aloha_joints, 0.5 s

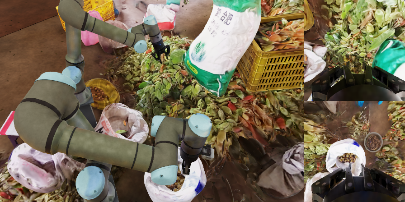R joints 62 -102 117 -104 -96 -174, 390 -437 532, -7 -8 -99, -55 -83 10, 35. L joints 79 -77 106 -139 -97 73, 630 328 492, 30 -18 -94, 95 13 28, 50. Camera 135 -687 1368, 24 60 -76, 93 -36 1
[1.379, -1.336, 1.841, -2.421, -1.698, 1.269, 0.57, 1.080, -1.773, 2.036, -1.815, -1.671, -3.030, 0.40]

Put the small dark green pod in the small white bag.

[1.463, -0.963, 1.581, -2.553, -1.667, 1.201, 0.56, 1.080, -1.773, 2.036, -1.815, -1.671, -3.030, 0.39]
